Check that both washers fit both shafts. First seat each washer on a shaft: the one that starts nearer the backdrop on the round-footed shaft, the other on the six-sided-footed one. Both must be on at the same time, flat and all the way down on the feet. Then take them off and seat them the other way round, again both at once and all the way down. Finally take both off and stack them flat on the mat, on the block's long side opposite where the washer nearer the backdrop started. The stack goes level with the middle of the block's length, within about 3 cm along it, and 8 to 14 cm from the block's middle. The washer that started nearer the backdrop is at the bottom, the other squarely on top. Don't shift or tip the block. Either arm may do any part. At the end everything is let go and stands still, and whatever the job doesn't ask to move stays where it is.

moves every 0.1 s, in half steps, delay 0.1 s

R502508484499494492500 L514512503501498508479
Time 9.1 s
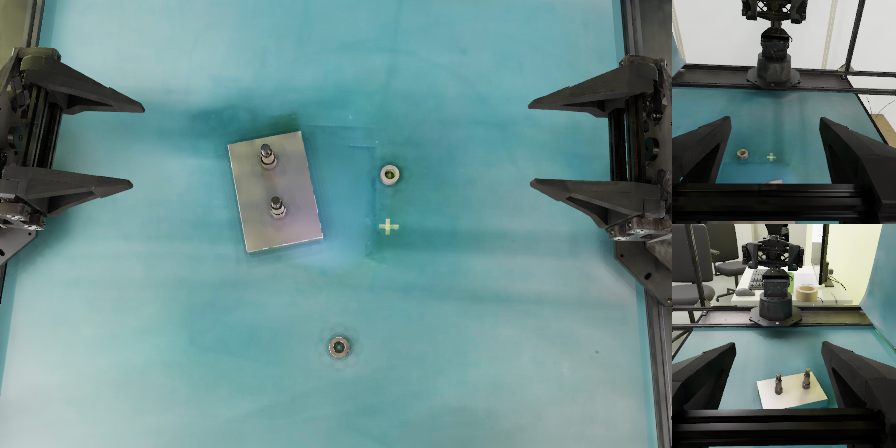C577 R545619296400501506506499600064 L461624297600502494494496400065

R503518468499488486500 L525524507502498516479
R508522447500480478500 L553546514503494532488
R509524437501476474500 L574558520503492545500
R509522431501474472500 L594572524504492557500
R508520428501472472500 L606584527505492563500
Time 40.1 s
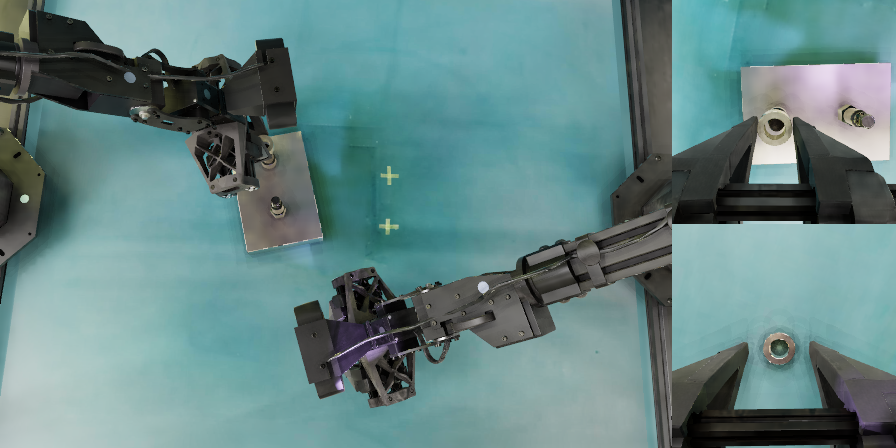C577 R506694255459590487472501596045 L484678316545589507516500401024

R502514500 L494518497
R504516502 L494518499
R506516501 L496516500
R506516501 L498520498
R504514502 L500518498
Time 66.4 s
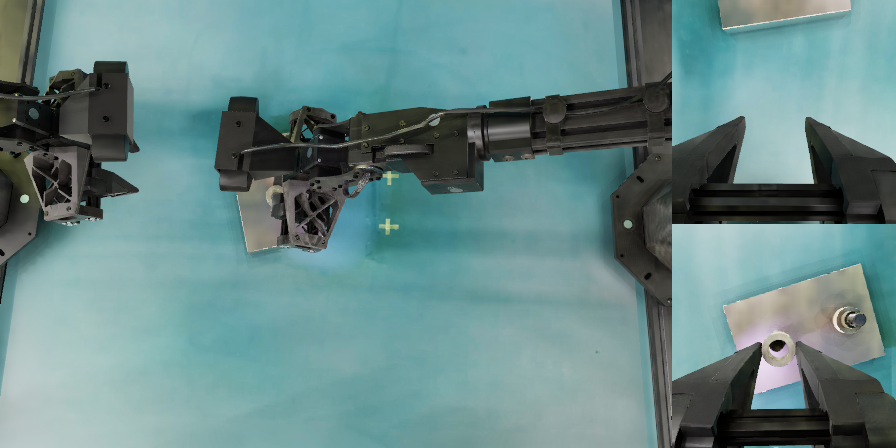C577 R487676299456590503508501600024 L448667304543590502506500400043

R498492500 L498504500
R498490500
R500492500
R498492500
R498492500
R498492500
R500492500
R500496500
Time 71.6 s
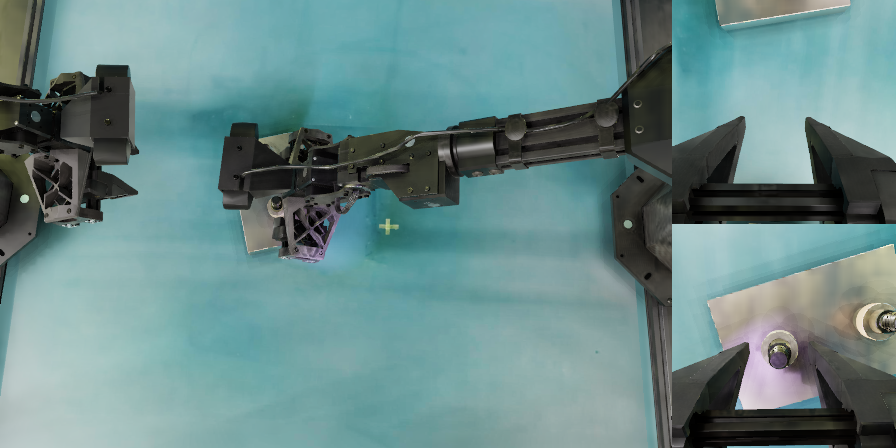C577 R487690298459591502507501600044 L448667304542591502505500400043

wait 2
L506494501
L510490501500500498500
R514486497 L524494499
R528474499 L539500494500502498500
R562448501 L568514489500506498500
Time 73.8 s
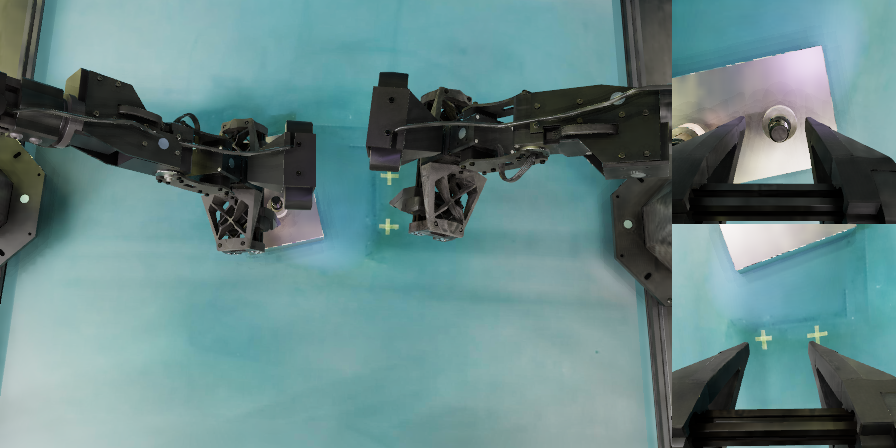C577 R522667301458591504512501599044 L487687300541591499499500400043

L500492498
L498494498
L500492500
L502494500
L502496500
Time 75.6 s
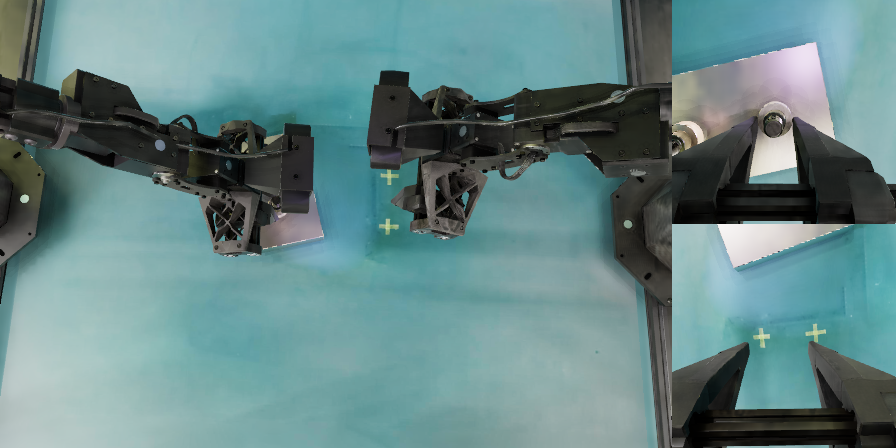C577 R523667301459591504513501599044 L487687299541591499498500400024

L510482501
L508476499
L506466499
L506454499
L506442499
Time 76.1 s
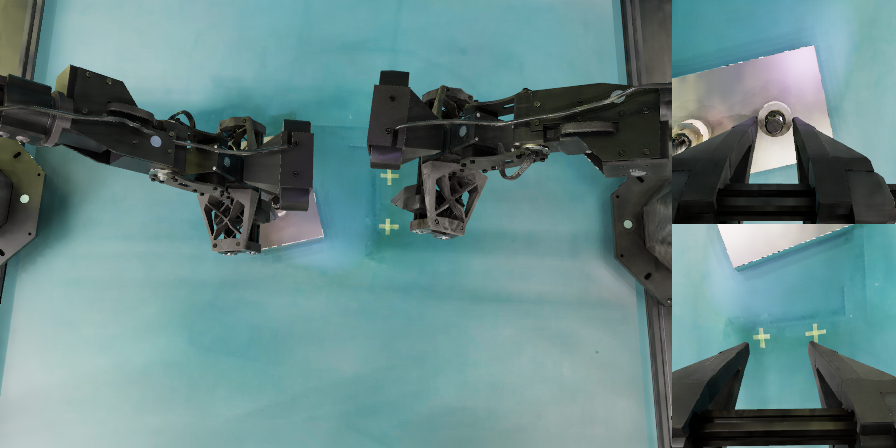C577 R523667301459591504513501599044 L487682299542591499498500400024

L506436501
L492438499
L476444501
L445482506
L419520507
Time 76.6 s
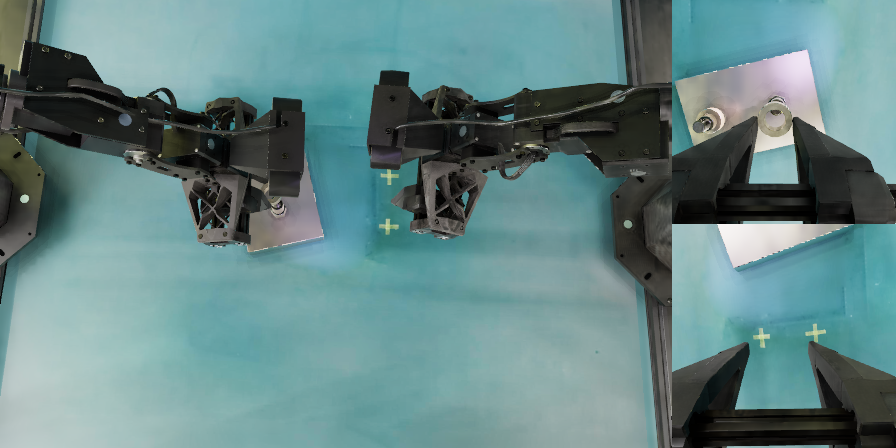C577 R523667301459591504513501599044 L483670299543590499498500400024

L400564510500496502490
L396586511
L406596512500496504490
L416596513499496506490
L445580510
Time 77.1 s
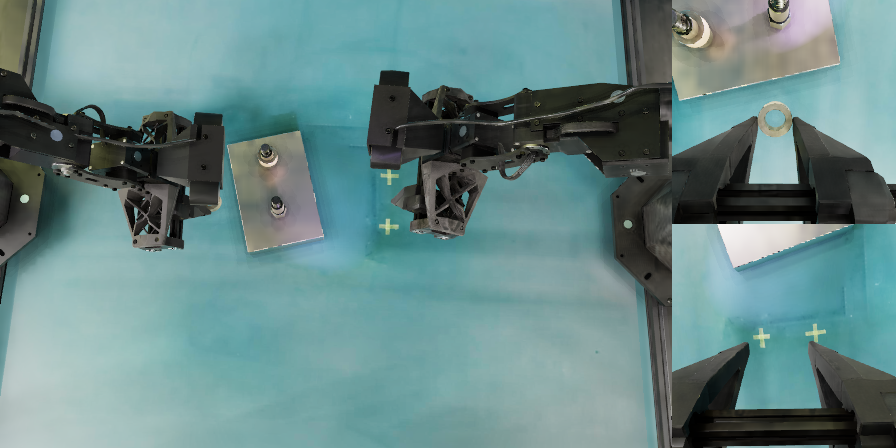C577 R523667301459591504513501599044 L465684300543590499499500400024

L465568506
L481554504
L486544503
L487530505
L490520503
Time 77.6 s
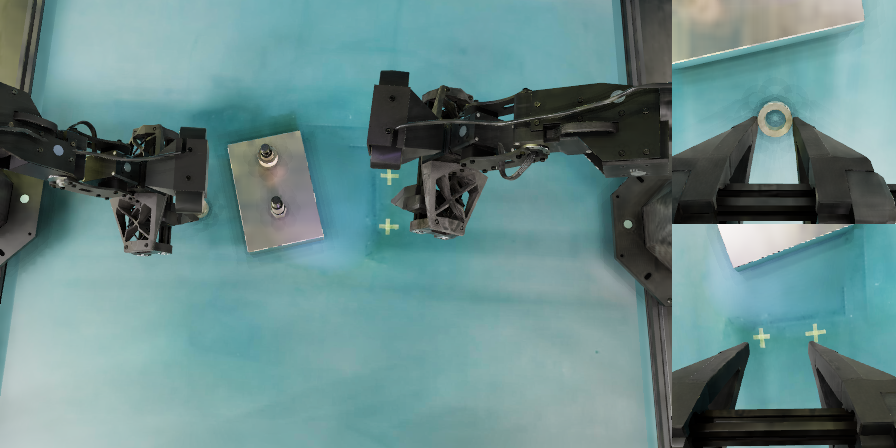C577 R523667301459591504513501599044 L460694300543590499499500400024

L490516503
L489514505
L487514505
L487514505
L494510503
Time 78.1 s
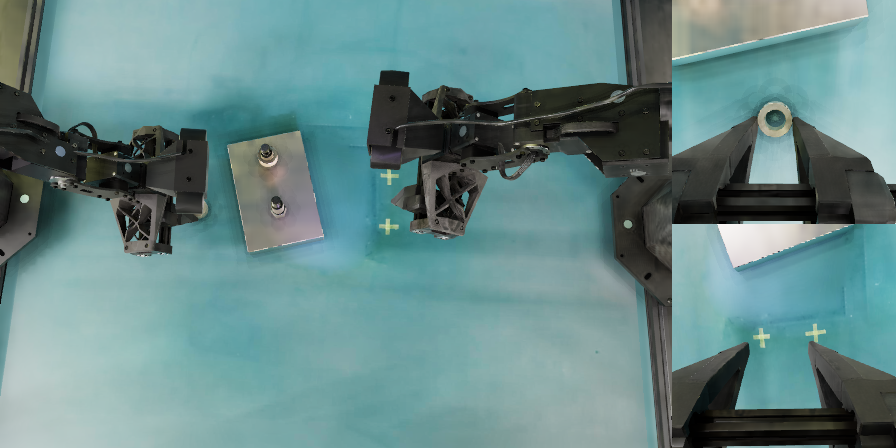C577 R523667301459591504513501599044 L460695301542591499499500400024

L496506502
L496504502
hold
hold
hold
L500500500500500498521
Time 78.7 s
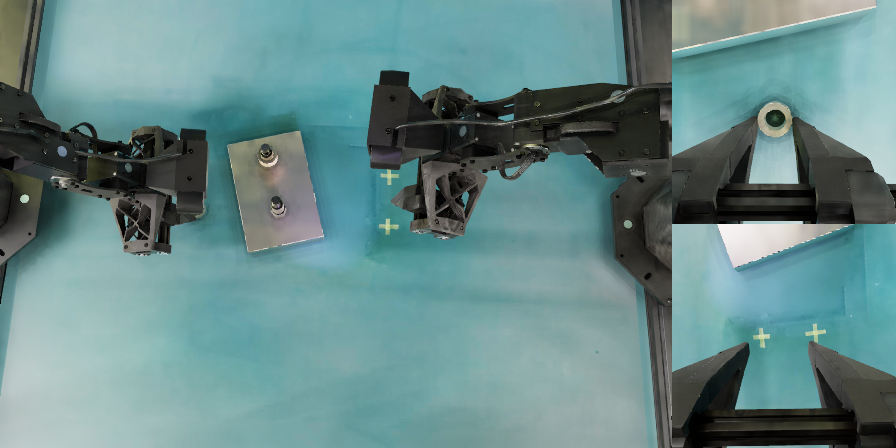C577 R523667301459591504513501599044 L459696301541591500500500400024

L498502500500500500521
L500500500500500500514
hold
hold
hold
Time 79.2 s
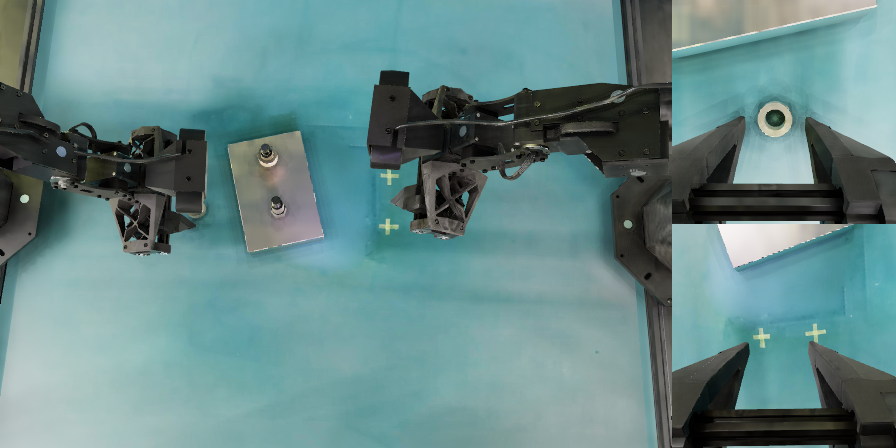C577 R523667301459591504513501599044 L459696301541591500500500400043

hold
L510490499500500496500
L518484500501500494500
L516466498501500494500
L514450497
L525438511500496496500
L536436524500492498500
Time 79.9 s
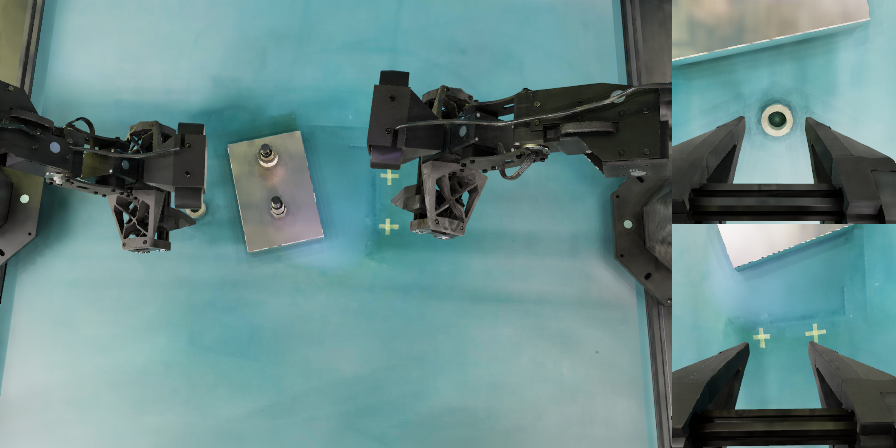C577 R523667301459591504513501599044 L460692301542591500501500400043

L561432549500484498500
L583430567500478498500
L598444567500480496500
L598462559500484498500
L587492535500492498500
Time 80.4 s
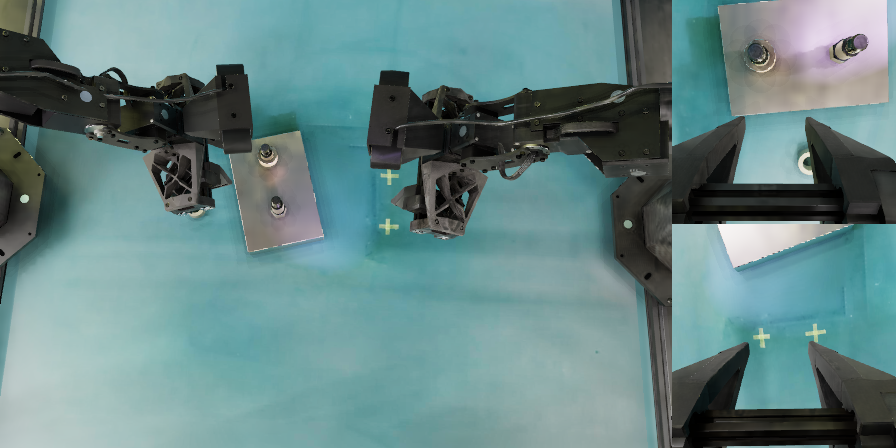C577 R523667301459591504513501599044 L474680312541591505513500401043

L574512520
L542530506
L518536500500500498500
L508522501
L504506498
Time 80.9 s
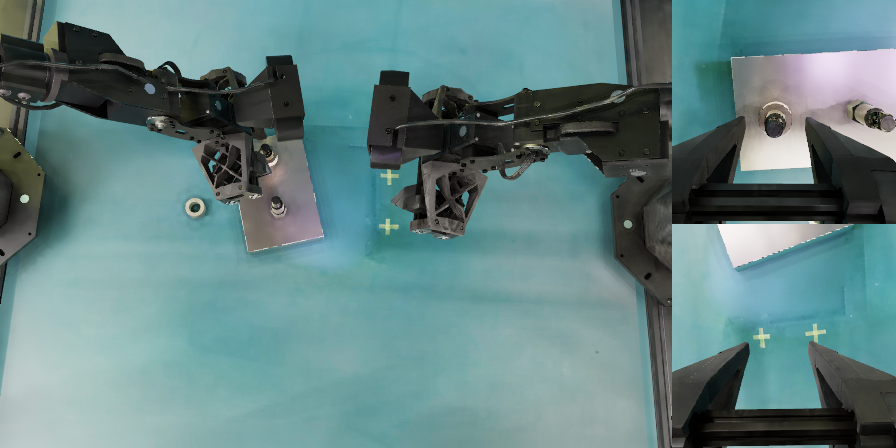C577 R523667301459591504513501599044 L484686316540591506515500401043

L504496500
L504496498
L504496498
L502494500
L502494500
L502494498
L500496498
L502496500
L502494500
L502496500
hold
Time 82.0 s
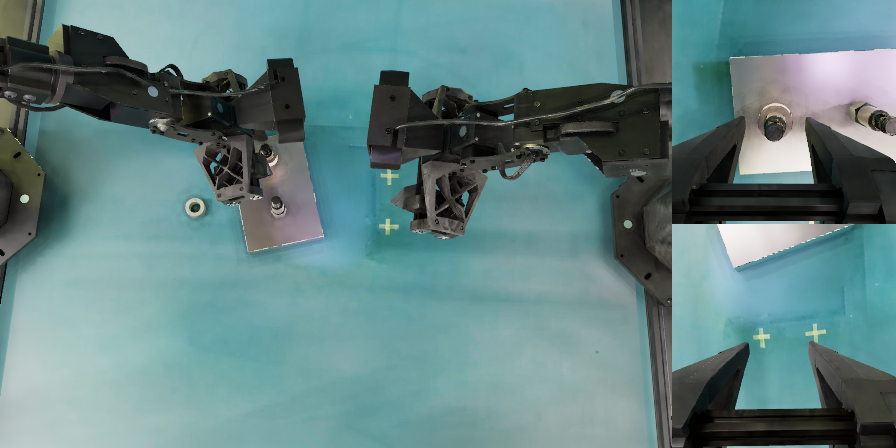C577 R523667301459591504513501599044 L484687316540591506515500401043

hold
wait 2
L500500500500500500470
L500500500500500500470
L500500500500500500482
L500500500500500500490
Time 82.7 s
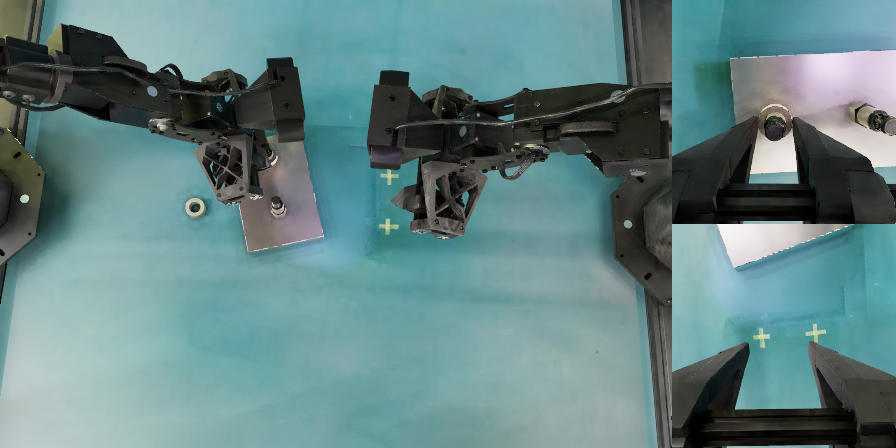C577 R523667301459591504513501599044 L484686316540591506515500401024

L500500500500500500490
L500500500500500500490
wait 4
L504494500
L508488501500500496490
L508482501
L508478501
L506466501
L506458501
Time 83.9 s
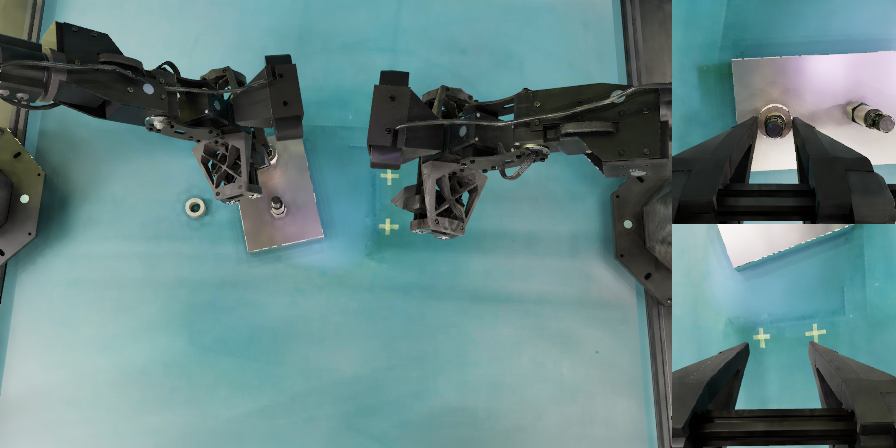C577 R523667301459591504513501599044 L484684316541591506515500401024

L508444501
L506436503
L497440494
L487444487500504498490
L467474468500510498490
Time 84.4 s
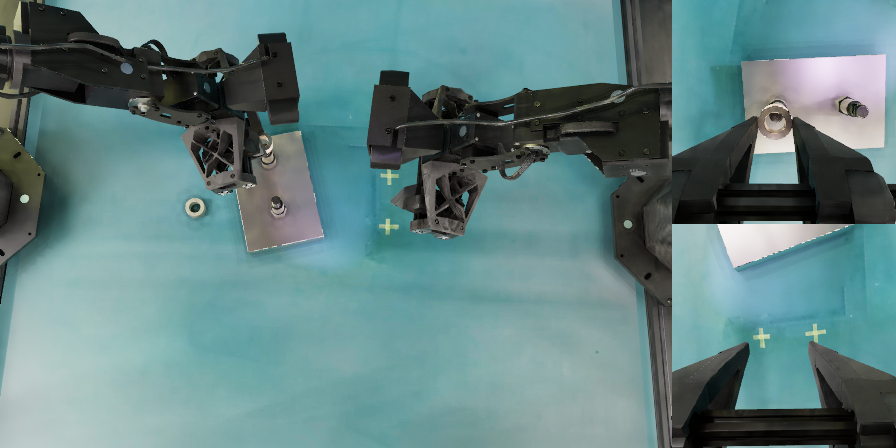C577 R523667301459591505513501599044 L483673316542591506516500401024

L451500451500514500490
L434536437500518502490
L429558432500520502490
L441572446500518502490
L454580459500514504490
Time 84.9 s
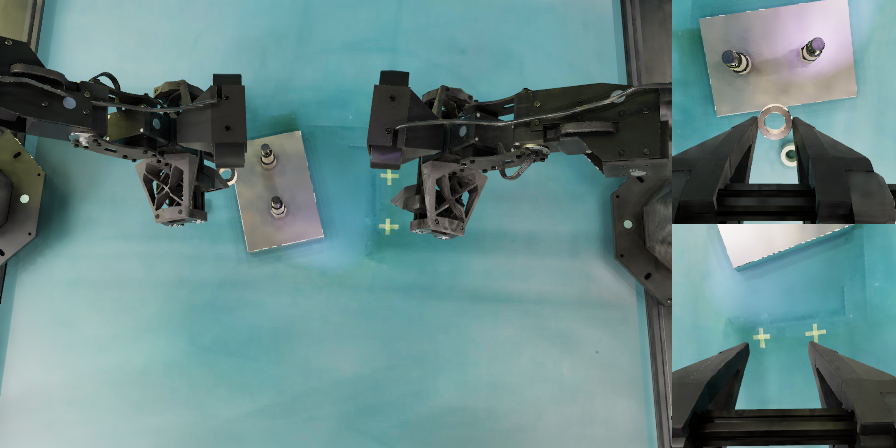C577 R523667301459591505513501599044 L471676305543590502505500400024

L474568479500508504490
L485558490499504506490
L492538495
L494524497
L494516497
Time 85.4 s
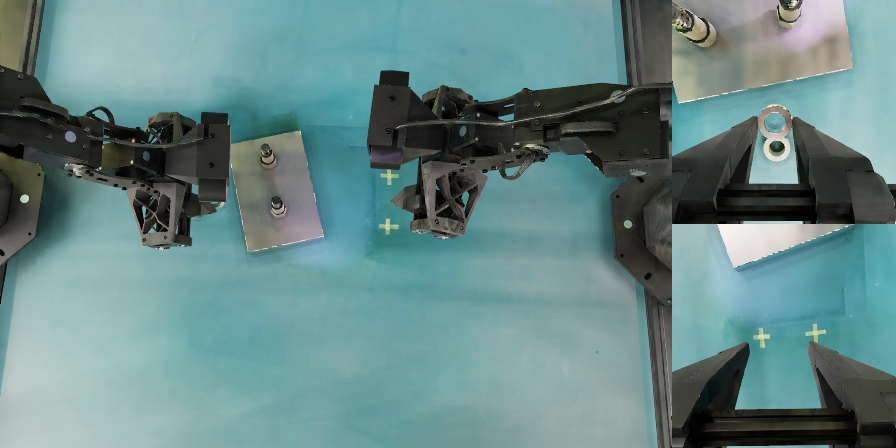C577 R523667301459591505513501599044 L467686301543590500501499400024

L494514497
L494514497
L494512497
L496508498
L498504498
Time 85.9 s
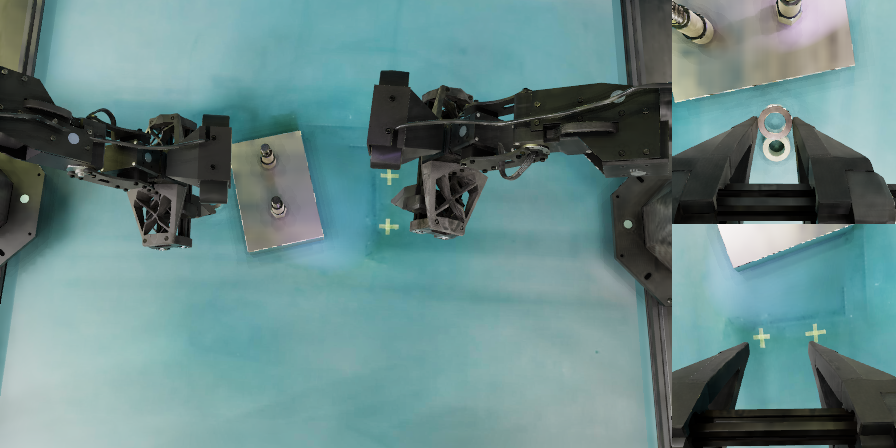C577 R523667301459591505513501599044 L467687301542591500500500400024

L498504500
hold
hold
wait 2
L484498500500500498490
L470496501
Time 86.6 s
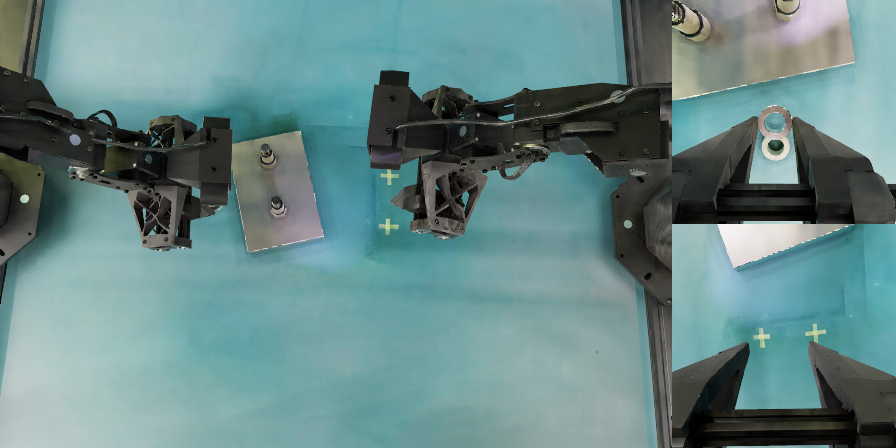C577 R523667301459591505513501599044 L466688301541591500500499400024

L464508502
L464522502
L476528501
L492522501
L498514502
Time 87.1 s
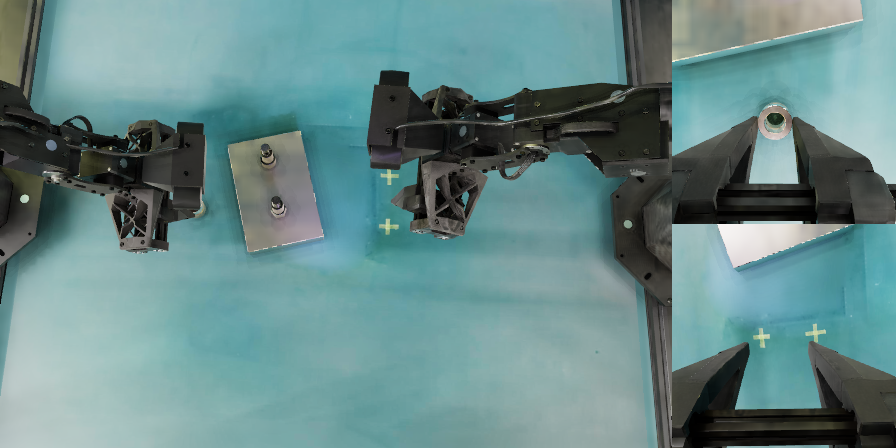C577 R523667301459591505513501599044 L459692301542591500500500400024

L500506502
L498504502
hold
hold
hold
L500500502500500502521
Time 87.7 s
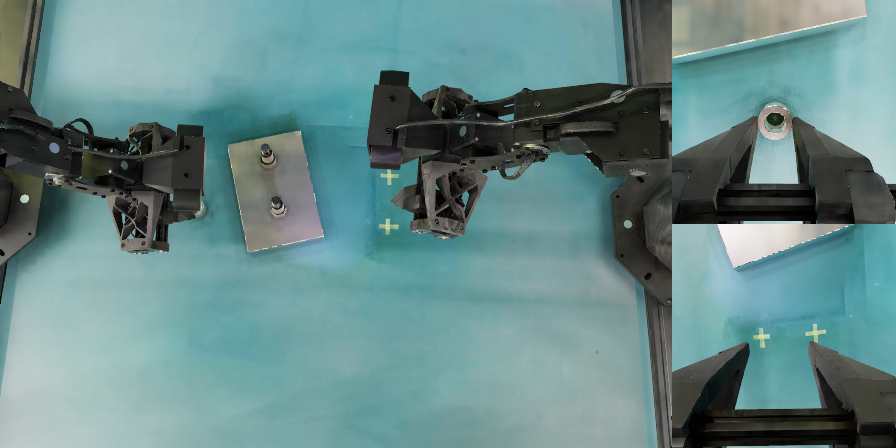C577 R523667301459591505513501599044 L459693301542591500500500400024

L500500502500500502521
L500500502500498502514
hold
hold
L504498500
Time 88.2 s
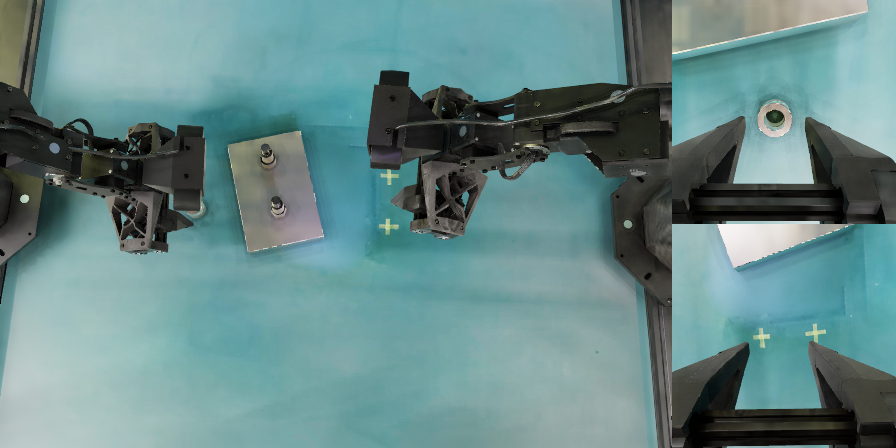C577 R523667301459591505513501599044 L459694301541591500500500400043

L504498500
L512488499500500496500
L518480500501500492500
L514466499501500494500
L508456499
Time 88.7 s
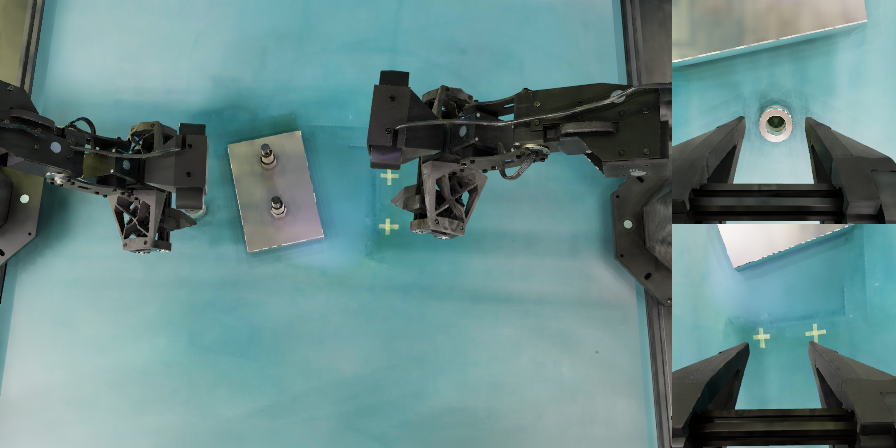C577 R523667301459591505513501599044 L460692301542591500500500400043

L482436500
L458424500500500500500
L442426500
L430440499
L440464500500500504500
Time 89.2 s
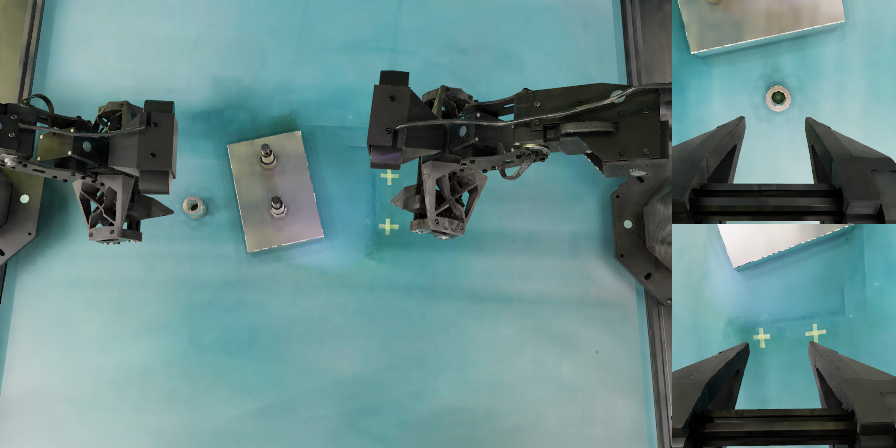C577 R523667301459591505513501599044 L454677301544590500500500400043

L452480499499500506500
L472494499499500506500
L484502498
L492506499
L494506499
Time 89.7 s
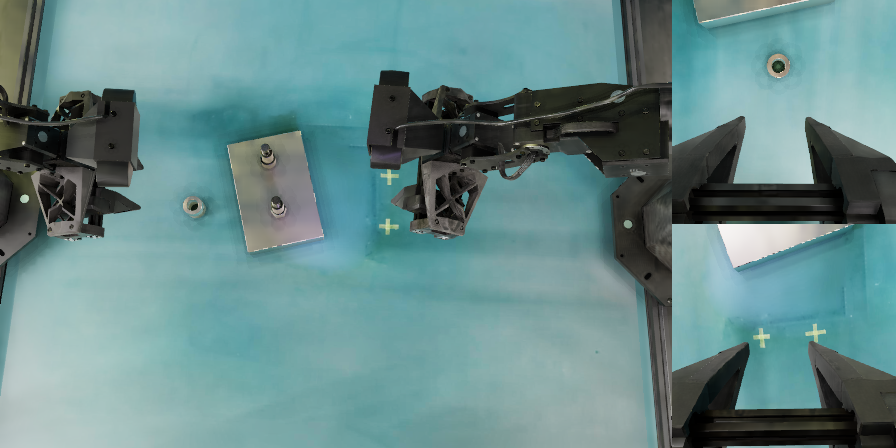C577 R523667301459591505513501599044 L447673301542591500501500400043

L496506500
L496506500
L498504500
hold
hold
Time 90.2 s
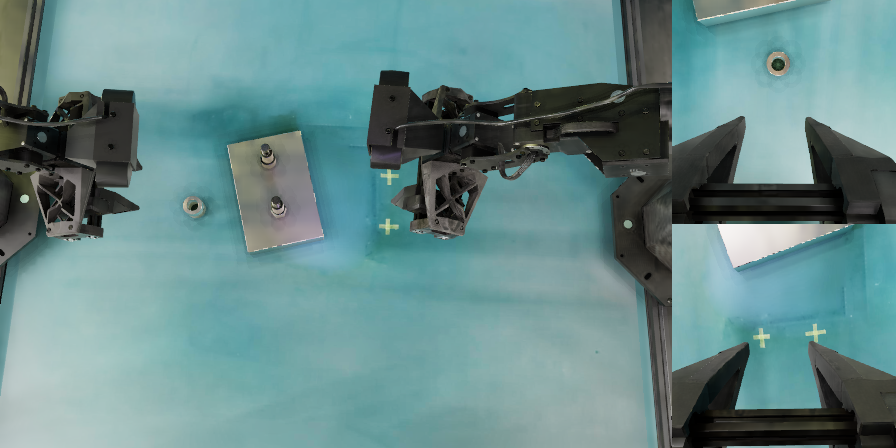C577 R523667301459591505513501599044 L447673301542591500501499400043

hold
hold
hold
hold
hold
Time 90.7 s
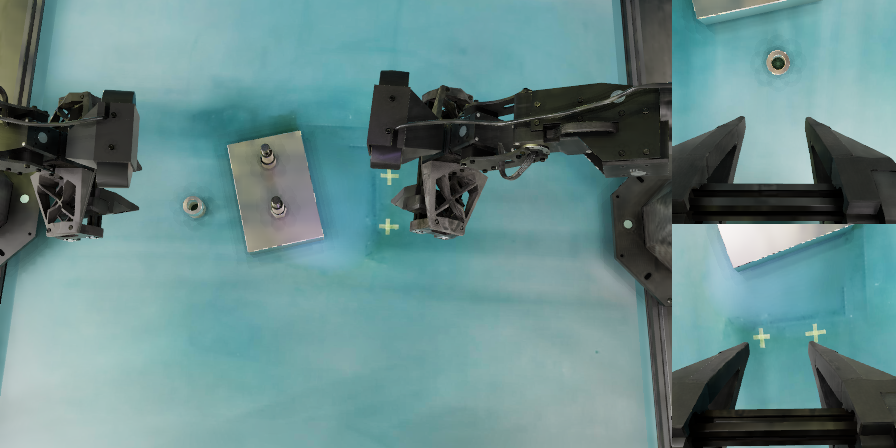C577 R523667301459591505513501599044 L447673301541591500501499400043

hold
hold
hold
hold
hold
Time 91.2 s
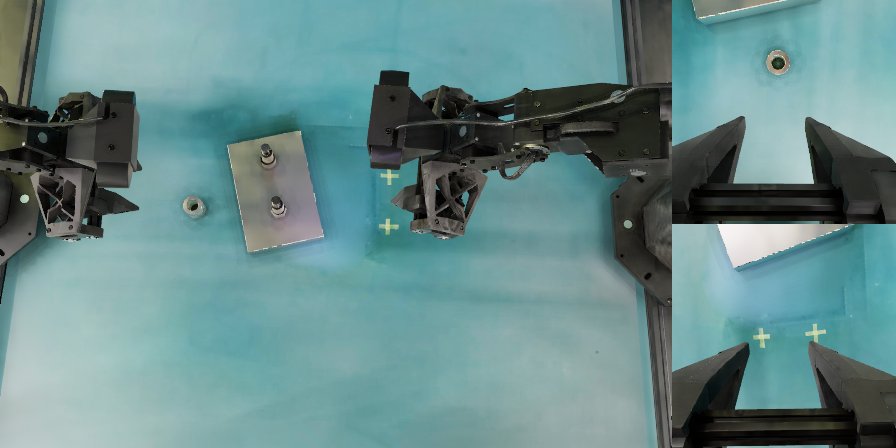C577 R523667301459591505513501599044 L447673301541591500501500400043

done
